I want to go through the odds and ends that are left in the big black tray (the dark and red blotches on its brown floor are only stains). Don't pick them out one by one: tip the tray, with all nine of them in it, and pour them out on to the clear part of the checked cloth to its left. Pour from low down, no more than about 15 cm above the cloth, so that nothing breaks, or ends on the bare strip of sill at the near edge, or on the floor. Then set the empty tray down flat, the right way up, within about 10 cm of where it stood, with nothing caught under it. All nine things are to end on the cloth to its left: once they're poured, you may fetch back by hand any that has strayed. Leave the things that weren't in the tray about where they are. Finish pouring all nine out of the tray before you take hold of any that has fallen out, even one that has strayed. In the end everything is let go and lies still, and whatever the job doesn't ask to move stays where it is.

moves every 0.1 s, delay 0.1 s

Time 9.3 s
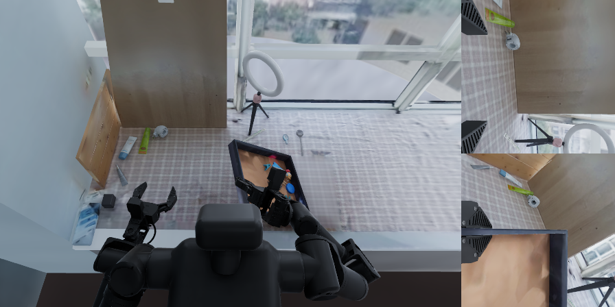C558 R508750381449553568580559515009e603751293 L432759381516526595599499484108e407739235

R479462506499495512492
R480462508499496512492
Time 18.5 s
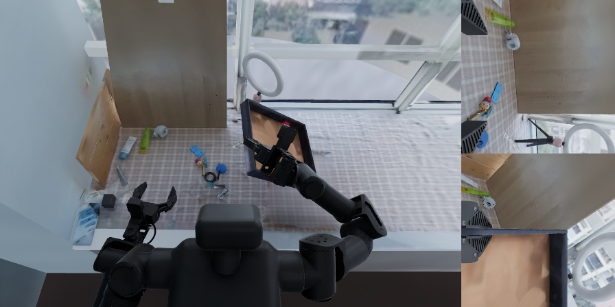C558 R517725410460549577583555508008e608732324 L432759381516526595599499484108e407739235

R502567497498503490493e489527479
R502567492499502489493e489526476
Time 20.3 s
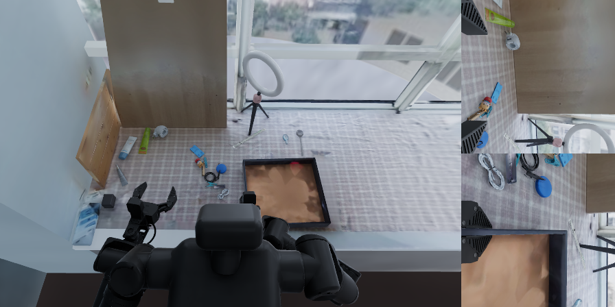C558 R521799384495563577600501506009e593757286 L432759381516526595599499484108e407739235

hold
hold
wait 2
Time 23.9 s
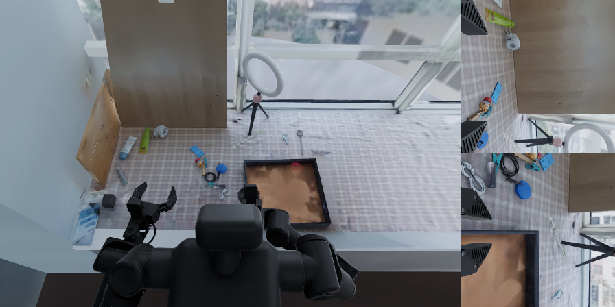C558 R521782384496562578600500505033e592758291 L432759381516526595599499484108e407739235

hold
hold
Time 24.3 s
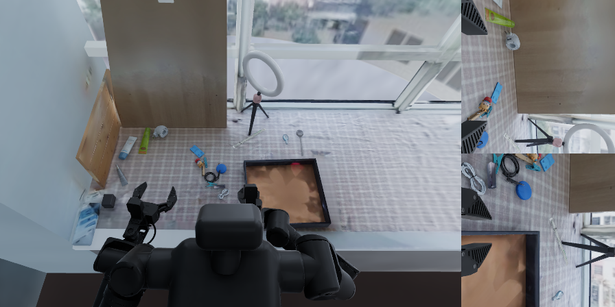C558 R521782384496563578600500506033e592758291 L432759381516526595599499484108e407739235

hold
hold
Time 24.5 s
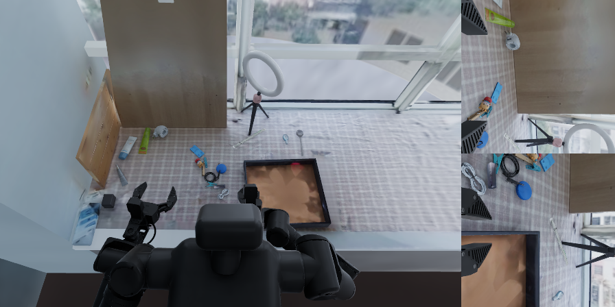C558 R521782384496563578600500506033e592758291 L432759381516526595599499484108e407739235

hold
hold
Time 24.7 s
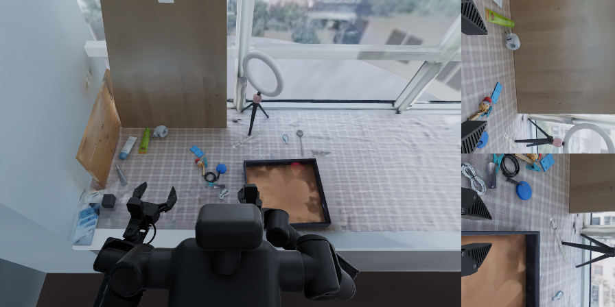C558 R521782384496563578600500506033e592758291 L432759381516526595599499484108e407739235

hold
hold
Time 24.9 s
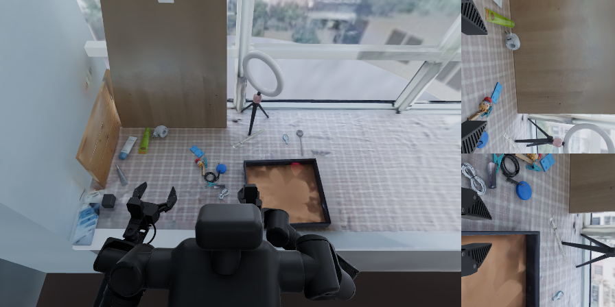C558 R521782384496563578600500506033e592758291 L432759381516526595599499484108e407739235

done
